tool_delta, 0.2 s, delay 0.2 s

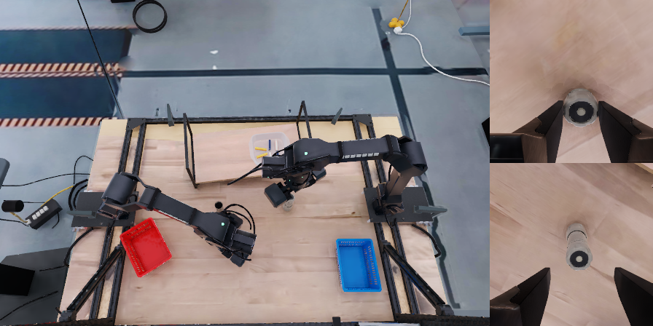R 141 854 321, 0 100 0, 84 0 55, 47. L -80 982 179, 0 100 1, 81 0 -59, 26. Camera 1005, -1 90 44, 100 1 0

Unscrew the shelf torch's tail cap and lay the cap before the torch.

R500500500500500500499 L500499508500499500474
